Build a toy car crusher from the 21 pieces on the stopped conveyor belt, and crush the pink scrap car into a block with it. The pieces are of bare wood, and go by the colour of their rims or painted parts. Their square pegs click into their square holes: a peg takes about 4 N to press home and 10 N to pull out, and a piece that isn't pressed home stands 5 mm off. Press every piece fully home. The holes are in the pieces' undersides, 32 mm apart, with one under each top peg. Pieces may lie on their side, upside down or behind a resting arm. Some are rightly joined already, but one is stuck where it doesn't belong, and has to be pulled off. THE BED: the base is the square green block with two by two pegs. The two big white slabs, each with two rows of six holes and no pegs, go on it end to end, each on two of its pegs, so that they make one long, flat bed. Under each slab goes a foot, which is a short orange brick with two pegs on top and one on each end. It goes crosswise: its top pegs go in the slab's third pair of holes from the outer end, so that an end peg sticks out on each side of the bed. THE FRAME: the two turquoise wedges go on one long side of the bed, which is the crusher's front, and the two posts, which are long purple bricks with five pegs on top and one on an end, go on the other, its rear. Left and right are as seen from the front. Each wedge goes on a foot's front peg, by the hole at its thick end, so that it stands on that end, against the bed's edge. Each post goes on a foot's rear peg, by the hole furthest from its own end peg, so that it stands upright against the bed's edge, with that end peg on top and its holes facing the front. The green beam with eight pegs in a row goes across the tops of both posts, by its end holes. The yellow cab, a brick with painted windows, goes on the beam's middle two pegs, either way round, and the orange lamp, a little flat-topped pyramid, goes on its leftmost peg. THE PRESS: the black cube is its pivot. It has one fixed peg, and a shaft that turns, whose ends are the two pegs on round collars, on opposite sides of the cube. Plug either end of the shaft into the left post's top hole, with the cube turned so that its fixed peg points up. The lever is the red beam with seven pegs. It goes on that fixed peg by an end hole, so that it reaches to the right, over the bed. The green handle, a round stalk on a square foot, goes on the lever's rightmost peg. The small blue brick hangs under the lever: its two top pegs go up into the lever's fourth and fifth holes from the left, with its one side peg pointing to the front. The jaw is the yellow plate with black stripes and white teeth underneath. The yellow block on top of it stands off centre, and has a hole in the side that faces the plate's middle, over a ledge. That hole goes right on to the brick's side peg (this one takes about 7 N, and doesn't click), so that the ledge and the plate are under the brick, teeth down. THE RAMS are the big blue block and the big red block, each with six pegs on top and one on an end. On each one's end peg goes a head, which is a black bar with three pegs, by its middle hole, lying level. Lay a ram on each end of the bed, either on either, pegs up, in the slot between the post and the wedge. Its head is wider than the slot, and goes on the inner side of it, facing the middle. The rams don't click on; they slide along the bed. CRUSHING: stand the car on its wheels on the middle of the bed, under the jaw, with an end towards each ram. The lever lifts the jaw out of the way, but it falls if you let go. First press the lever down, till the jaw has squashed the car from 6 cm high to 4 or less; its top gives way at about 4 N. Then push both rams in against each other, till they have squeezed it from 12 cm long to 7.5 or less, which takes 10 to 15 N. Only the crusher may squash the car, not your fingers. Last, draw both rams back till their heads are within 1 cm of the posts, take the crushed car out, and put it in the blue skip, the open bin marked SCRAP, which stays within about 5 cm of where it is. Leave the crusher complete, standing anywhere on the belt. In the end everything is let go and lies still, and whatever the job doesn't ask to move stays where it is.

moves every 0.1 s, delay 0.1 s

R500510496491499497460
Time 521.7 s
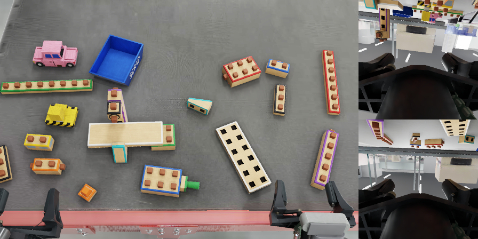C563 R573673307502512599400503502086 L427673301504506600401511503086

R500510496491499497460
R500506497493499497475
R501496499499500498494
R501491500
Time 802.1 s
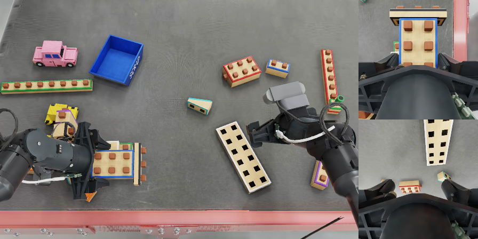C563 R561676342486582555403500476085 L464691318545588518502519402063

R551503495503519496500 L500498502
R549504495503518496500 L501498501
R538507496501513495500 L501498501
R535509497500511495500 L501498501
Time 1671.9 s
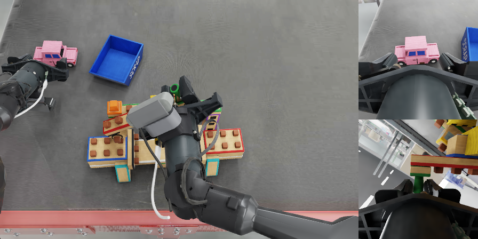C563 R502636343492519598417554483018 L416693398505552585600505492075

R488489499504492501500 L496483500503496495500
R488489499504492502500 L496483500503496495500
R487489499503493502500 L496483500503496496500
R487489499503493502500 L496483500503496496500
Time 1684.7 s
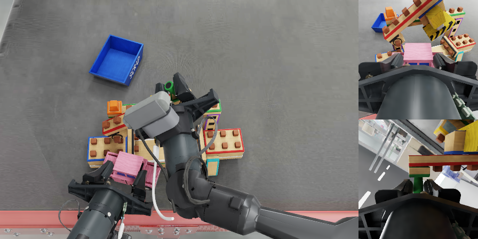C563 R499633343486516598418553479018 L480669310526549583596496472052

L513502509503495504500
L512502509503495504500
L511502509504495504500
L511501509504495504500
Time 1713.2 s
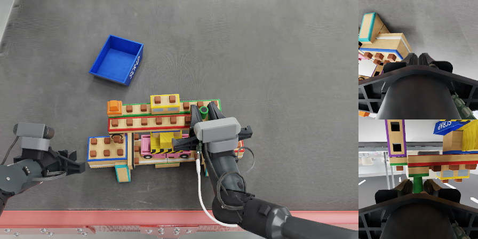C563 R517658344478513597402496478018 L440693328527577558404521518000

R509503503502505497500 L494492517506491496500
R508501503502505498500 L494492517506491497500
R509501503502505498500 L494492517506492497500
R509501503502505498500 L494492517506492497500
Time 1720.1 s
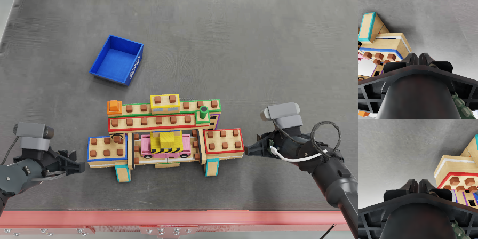C563 R558691340480581556403493476000 L440693328527577558404521517000

R493503499498504508500 L495492517506492496500
R492504499498504508500 L494492517506492497500
R492504499497504508500 L494492517506491497500
R493504499497504508500 L494492517506491497500
R493504499498505508500 L494492517506492497500
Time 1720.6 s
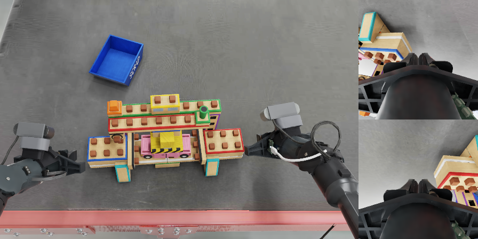C563 R558691340480581556403493476000 L440693328527576558404521518000

R492503500498504508500 L494492517506492497500
R493503500498504508500 L494492517506492497500
R490507499497505509500 L495494518506490496500
R486510499496506511500 L497496520507489496500
R482513499495507512500 L499498522508488496500
R480517498494508512500 L500501522508487496500
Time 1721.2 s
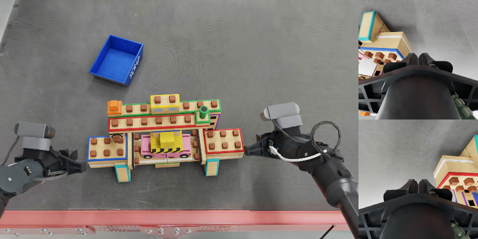C563 R558691340480581556403492477000 L441693328527575560404520518000

R479519497494509512500 L499501524508486496500
R479519496494508511500 L498500525509485497500
R480517496495507510500 L498498524508486497500
R482515496495506508500 L499498522508487497500
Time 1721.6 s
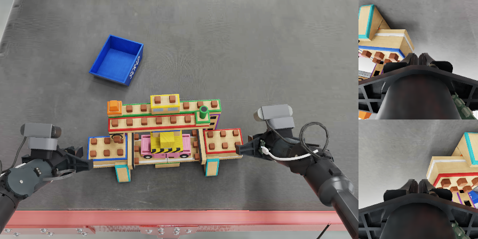C563 R552694340477581555403485481000 L444694332524572565403521513000

R487513497495506507500 L496497519507489498500
R489512497496506507500 L496497517506490498500
R489511497496505506500 L497496516505491498500
R488510497496504506500 L498495515505492498500
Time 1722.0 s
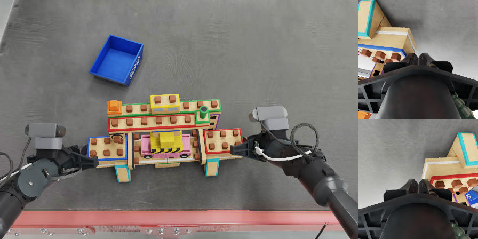C563 R550694340478581555403485483000 L445695332523572566403521511000

R489511497496504506500 L498494514506493497500
R491511497496504506500 L498493513505494497500
R492510497496504506500 L498493511505495497500
R493510497496504506500 L497493511505494497500
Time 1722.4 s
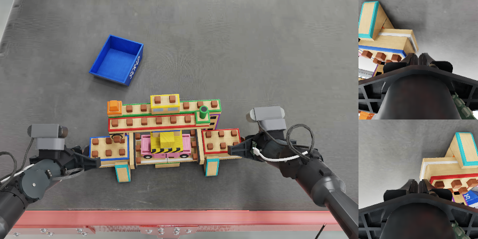C563 R549694340478581555403485483000 L446695332524572565403522511000

R493510497496504506500 L496493512505494497500
R493510497496504506500 L495493513505493498500
R493511496496504506500 L495493513505493498500
R493510497496504506500 L495493513505492497500
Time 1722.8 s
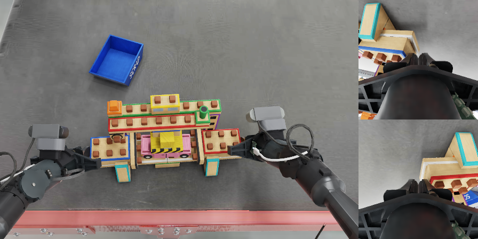C563 R549694340478581555403485483000 L447696331524573564403522512000

R493510497496504506500 L495492514506493497500
R494510497496505506500 L495491515506493497500
R494510497496505506500 L495491515506493498500
R494510496496504506500 L494492514506493498500
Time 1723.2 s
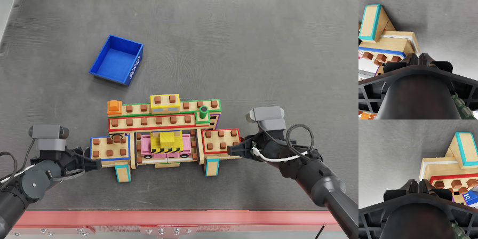C563 R549694340478581555403485483000 L447696331525573564403522512000

R494510497496504506500 L495491515506493497500
R494510497496504506500 L495491515506493497500
R494510497496504506500 L494491515506493497500
R494510497496504506500 L494491515506492497500
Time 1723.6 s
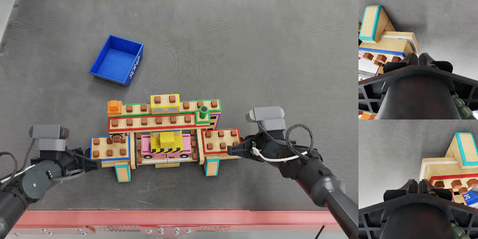C563 R549694340478581555403485483000 L447696331525573564403522512000

R494510496496504506500 L494491515506492497500
R487515490492503507500 L502495510503494496500
R481520483488502509500 L510499505500496495500
R474520480487502511500 L517499501499498493500
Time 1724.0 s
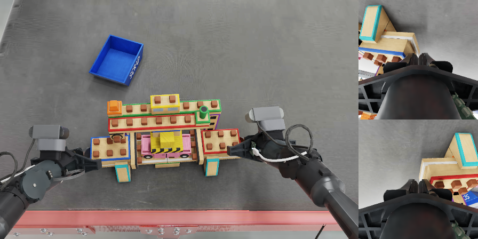C563 R548695340477581555403485482000 L447696331525573563403523511000

R468520477485501512500 L523499498497500492500
R464519477486501512500 L527498499498500492500
R460518478486501513500 L529496500499499492500
R459516481488500512500 L528493505501499493500
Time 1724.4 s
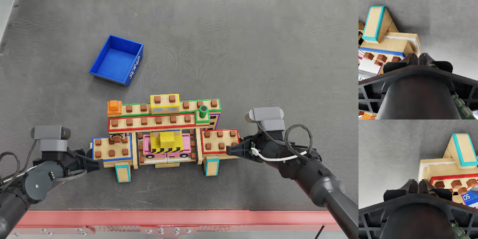C563 R548695339477581554403482485000 L450696330526574562404526510000

R459515483490500511500 L526491509504499494500
R458513484491499510500 L526488512506499494500
R458511486492500510500 L525485515508499494500
R459510488493500510500 L525481518510498493500
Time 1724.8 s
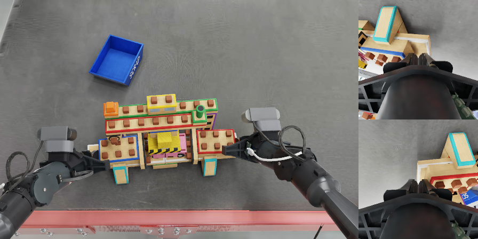C563 R545695339476581554403481485000 L453696329527574562404527510000

R459508490495500510500 L526478521512498493500
R459506492496500511500 L527474522513498492500
R459504494497500511500 L527470524514497491500
R463505494496500511500 L524471523514497491500
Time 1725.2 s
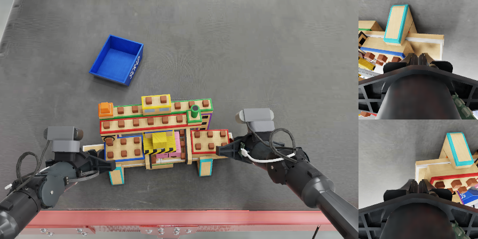C563 R542695339476580555403481485000 L456696330527573563404526511000

R464505493496500511500 L523471522513497490500
R475509492495500507500 L514478521511497493500
R485512492494500504500 L506484520509497496500
R485513492494500504500 L505484520509497496500
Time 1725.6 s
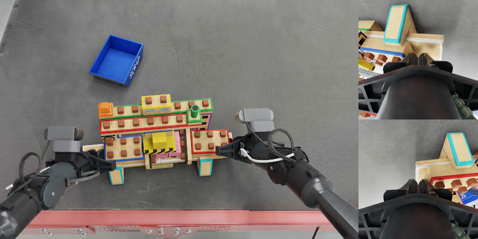C563 R542695339476580555403482485000 L456696330527573563404526511000

R491513493494500504500 L499484521510496497500
R497513494494501503500 L493485522510495498500
R501513495494502502500 L489486522510494498500
R504512496495503502500 L487486522509493498500
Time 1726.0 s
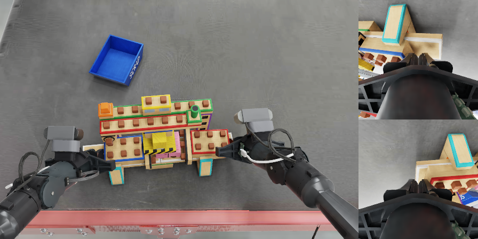C563 R542695339476581554403483483000 L455696330526573563404524512000

R505511497495504503500 L488487521509493497500
R504510497496504503500 L491486520509494497500
R503510497496504504500 L492486519509494497500
R503510496495504505500 L490487518508493496500
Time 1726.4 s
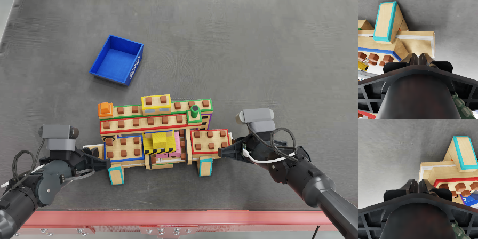C563 R544696339478581554403485482000 L452696331524573564403522512000

R504510496495504505500 L489488517508493496500
R502510495495505506500 L489488516508493496500
R500510495495505506500 L491488516508493497500
R498510495495505506500 L493488516508493497500
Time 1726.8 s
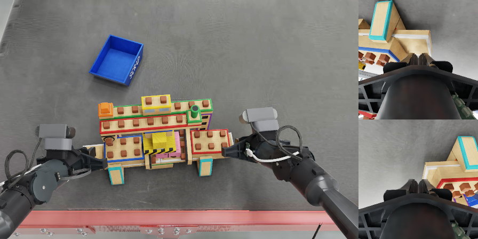C563 R546696339478581554403486482000 L450696331524573564403522512000

R497510495495504506500 L494488516507493497500
R496510495495504506500 L494488516507493497500
R496509495496504506500 L494488516508493496500
R496509495496505506500 L495487517508493496500
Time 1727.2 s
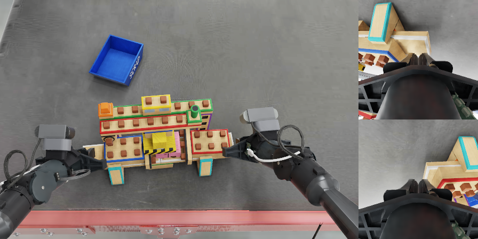C563 R546696339477581554403486481000 L450697331524574563403522512000

R497510495495505506500 L495487517508493497500
R497509496496505506500 L494488517508493497500
R496509496496505506500 L494487517508492496500
R496509496496505506500 L495487517508493496500
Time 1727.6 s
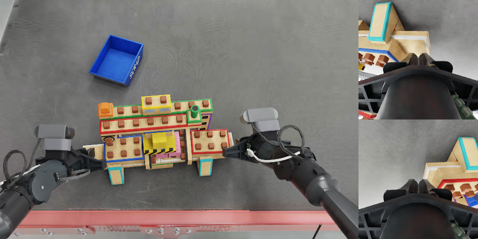C563 R546696339477581553403486481000 L450696331524574563403522512000

R496509496496505506500 L495487517508493496500
R496509496496505506500 L495488517508493497500
R496509496496505506500 L494488517508493497500
R496509496496505506500 L494488517508492497500
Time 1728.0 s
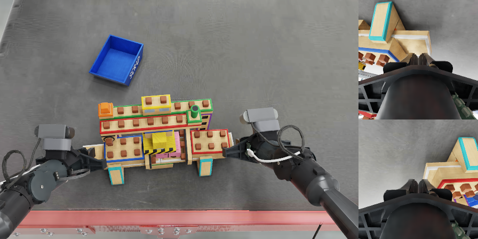C563 R546696339477582553403485482000 L450696331525573563403522512000

R497507497496505505500 L494488517508493497500
R497505498497504504500 L495488517508492496500
R498503499499502503500 L495488517508493497500
R498502499 L495488517508493497500
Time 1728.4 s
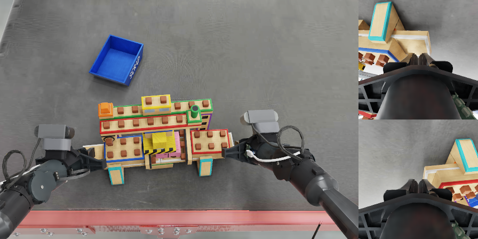C563 R546698338477582552403482485000 L450696331524574563403522512000

R498502500 L495488517508493497500
L495488517508493497500
R500500500500500500500 L500500500500500500500
hold
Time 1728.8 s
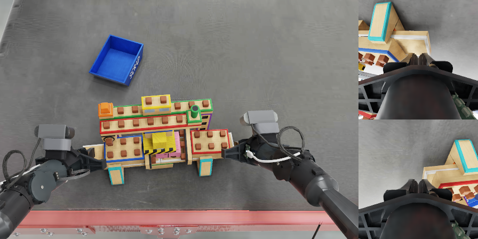C563 R545698338476582552403482484000 L450697330525575562403521513000

L499498504
L498493512505495498500
L498492514506494497500
L499492514506494496500
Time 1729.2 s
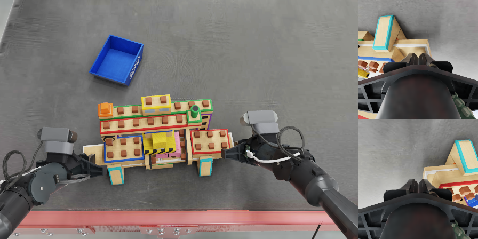C563 R545698338476582552403482484000 L450698328525578558403519515000

L499492514506495496500
L499492514506494496500
L499492514506494496500
L498492514506494496500
